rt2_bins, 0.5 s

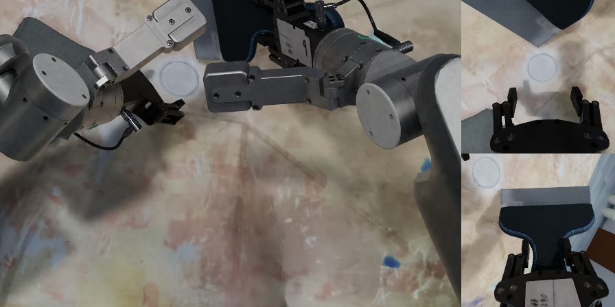R 563 -182 165, 61 32 -72, 60 41 69, 43. L 510 -78 62, 51 -49 -71, -69 -72 0, 68. Camera 149 23 848, 34 -23 -91, 7 -96 27

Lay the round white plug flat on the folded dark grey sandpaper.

0 128 128 127 129 128 128 255 137 118 119 128 128 128 1
